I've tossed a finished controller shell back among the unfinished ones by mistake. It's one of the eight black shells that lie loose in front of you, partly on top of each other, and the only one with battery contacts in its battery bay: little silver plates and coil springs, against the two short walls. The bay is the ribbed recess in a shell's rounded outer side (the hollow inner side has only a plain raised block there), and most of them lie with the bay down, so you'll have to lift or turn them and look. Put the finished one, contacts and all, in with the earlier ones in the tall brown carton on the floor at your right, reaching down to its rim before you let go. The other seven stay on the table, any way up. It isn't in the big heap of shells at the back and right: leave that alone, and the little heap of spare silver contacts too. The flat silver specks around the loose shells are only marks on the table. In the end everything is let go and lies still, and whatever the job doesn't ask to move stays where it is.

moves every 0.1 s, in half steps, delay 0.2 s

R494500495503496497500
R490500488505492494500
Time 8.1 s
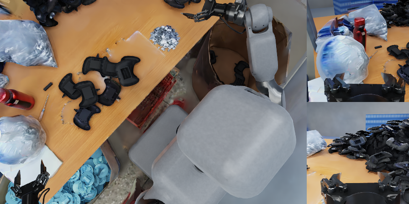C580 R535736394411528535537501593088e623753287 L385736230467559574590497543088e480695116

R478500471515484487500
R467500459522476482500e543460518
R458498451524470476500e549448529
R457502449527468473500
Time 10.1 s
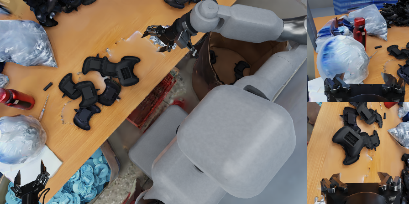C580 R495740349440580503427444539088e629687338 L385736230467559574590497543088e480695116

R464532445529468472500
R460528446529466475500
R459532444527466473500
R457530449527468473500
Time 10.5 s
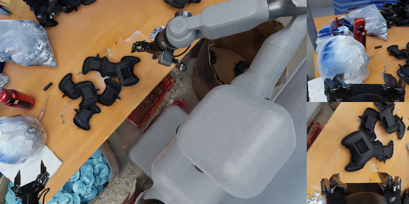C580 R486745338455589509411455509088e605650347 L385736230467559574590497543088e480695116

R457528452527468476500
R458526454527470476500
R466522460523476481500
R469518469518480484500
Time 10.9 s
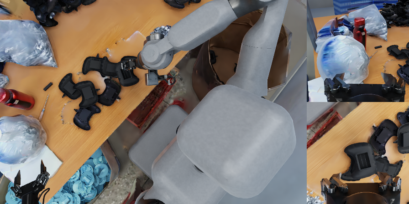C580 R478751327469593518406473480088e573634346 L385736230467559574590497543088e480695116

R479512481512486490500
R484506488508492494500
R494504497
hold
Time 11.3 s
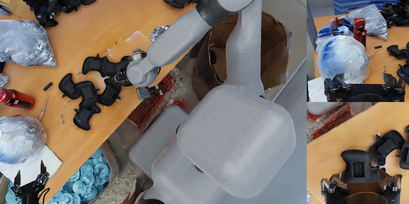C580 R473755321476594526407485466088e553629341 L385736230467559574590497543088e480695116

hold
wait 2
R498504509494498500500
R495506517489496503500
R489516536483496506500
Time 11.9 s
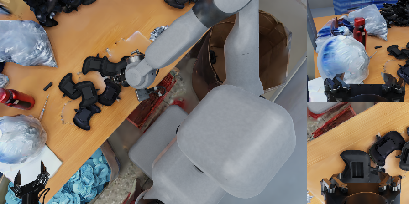C580 R472755321476594526408486464088e552629341 L385736230467559574590497543088e480695116

R486526544478494507500
R487536537485498505500
R487540523494502503500
R487542505
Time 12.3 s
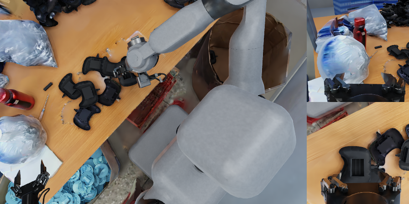C580 R470759327472595513410479462088e559635346 L385736230467559574590497543088e480695116

R486542506
R489536506
R492530506
R493520505
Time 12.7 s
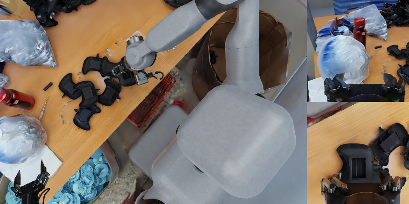C580 R468767329472595512410478463088e556640349 L385736230467559574590497543088e480695116

R496514502
R497506500500500500460
R497502500500500500460
R497500500500500500460
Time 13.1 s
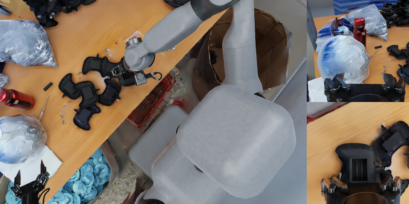C580 R467771330472595512410478463083e553642350 L385736230467559574590497543088e480695116

R499500499500500500460
R500500500500500500460
R500500500500500500460
hold
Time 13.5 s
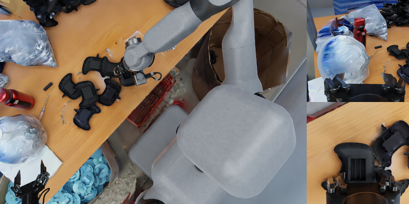C580 R467771330472595512410478463069e553642350 L385736230467559574590497543088e480695116

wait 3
R500490500
R500482500
R499460504
R502446507
R511460553495502490490
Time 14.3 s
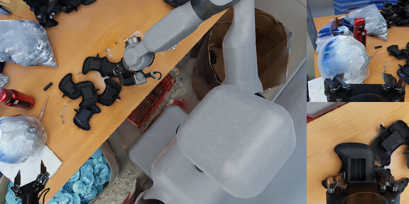C580 R467769330472595512409478463069e554641349 L385736230467559574590497543088e480695116

R522484597491506481490
R521496634491512481490
R523500635491510481490
R525502635491510478490
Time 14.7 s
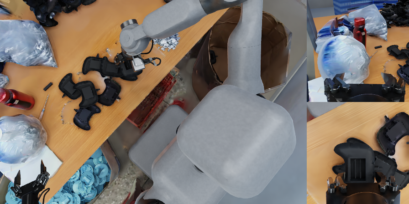C580 R470763342482598507407485465069e559640350 L385736230467559574590497543088e480695116

R524502636492512479490
R516522604495510485490
R510544572498506490490
R507558531498502493490
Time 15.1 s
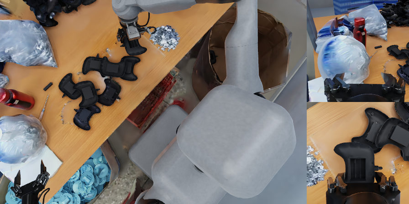C580 R475764366497600501404497471069e557645352 L385736230467559574590497543088e480695116

R502560513
R499546501
R501532501
R500516503
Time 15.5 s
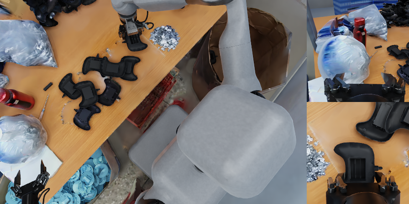C580 R476775372501600500404501473069e551652354 L385736230467559574590497543088e480695116

R501510501
R500504503
hold
hold
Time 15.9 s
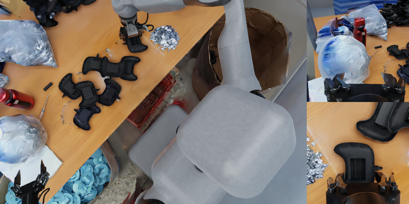C580 R477778372501600500404501473069e550654354 L385736230467559574590497543088e480695116

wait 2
R500502500500500500520
R500502500500500500520
R500502500500500500518
R500500500500500500506
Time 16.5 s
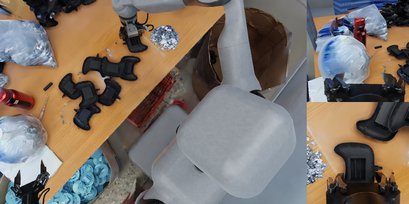C580 R477778373501600500404501473076e550654354 L385736230467559574590497543088e480695116

hold
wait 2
R500488500
R500478500
R500448500
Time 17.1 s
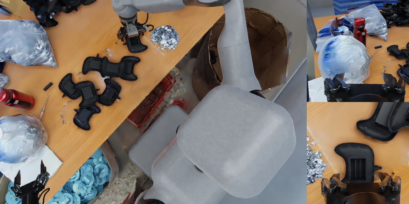C580 R477778373501600500404501473087e551653354 L385736230467559574590497543088e480695116

R500428497
R489428485502488504500
R486444468503474506500
R482466446503460506500
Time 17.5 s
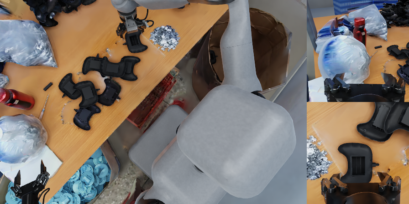C580 R477768373501600500404501472087e553649353 L385736230467559574590497543088e480695116

R476478434503452506500
R477484427503450506500
R477484427503450506500e509500502
R477484427503450506500e507502501
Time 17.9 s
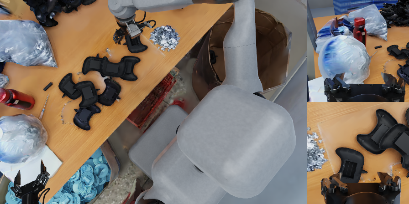C580 R473762363497600503416499446087e556645352 L385736230467559574590497543088e480695116

R477486427502450507500
R479486429503450506500
R477484430503450506500
R477486430503450506500
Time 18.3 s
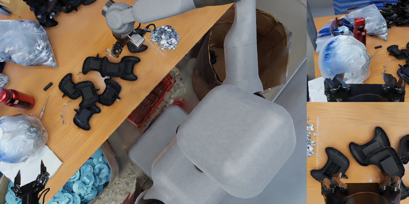C580 R468759349491600504441498419087e556645352 L385736230467559574590497543088e480695116

R480488430503452506500
R485488443502460504500
R490488461504468501500e470438453
R496494478504480501500
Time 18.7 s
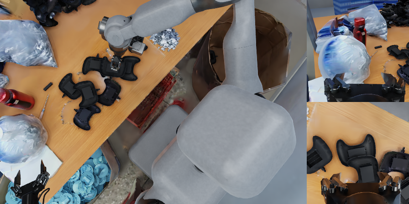C580 R463756336486599502472498404087e553641349 L385736230467559574590497543088e480695116

R498494485501488501500
R500498492e494482483
R500496497e494482483
hold
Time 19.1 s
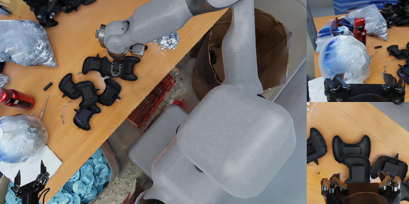C580 R462755331485599501485499401087e550634343 L385736230467559574590497543088e480695116

hold
hold
hold
R500510500502500504500
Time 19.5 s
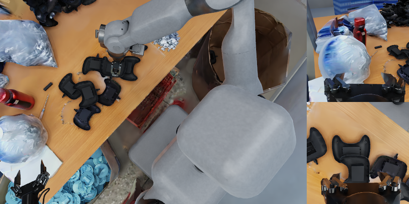C580 R462755331485599502485499401087e549632342 L385736230467559574590497543088e480695116

R499522501503500508500
R501546501502502513500e496500499
R501564501504502517500e492508503
R504562501503500508500
R501556496
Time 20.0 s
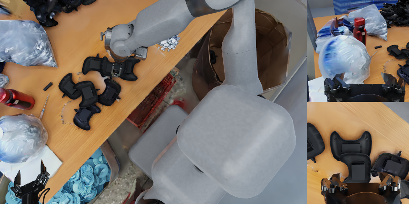C580 R460760332475597504485500401087e549633342 L385736230467559574590497543088e480695116

R493542502
R490534505
R493522505e477502492
R494514503e480496490
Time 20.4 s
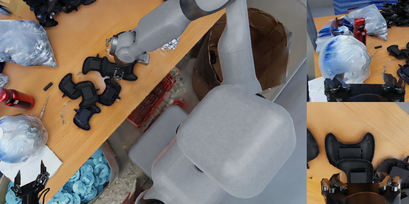C580 R460770331474596504485500401087e545637344 L385736230467559574590497543088e480695116

R497504503500500500460
R497500503501502501460
R499500501501502501460
R501500501500500500460
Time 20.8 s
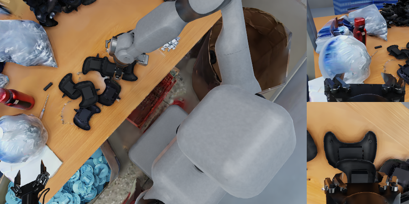C580 R459773332473596504485500401074e542637343 L385736230467559574590497543088e480695116

R501500501500500500460
R500500503500500500460
hold
hold
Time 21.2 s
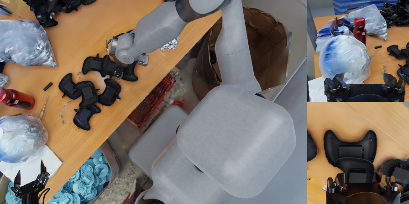C580 R459773332473596505485500401070e542637343 L385736230467559574590497543088e480695116

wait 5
R500492497
R500484497
R497462500
R497448500500502500490
R483456528500518503490e505470480
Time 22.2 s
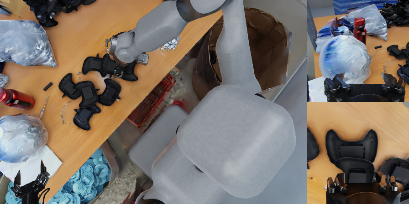C580 R459771332474596505484501401070e543636342 L385736230467559574590497543088e480695116

R472472554502532504490e492484485
R467488581506542505490
R461494584503546506490
R465502582500546503490
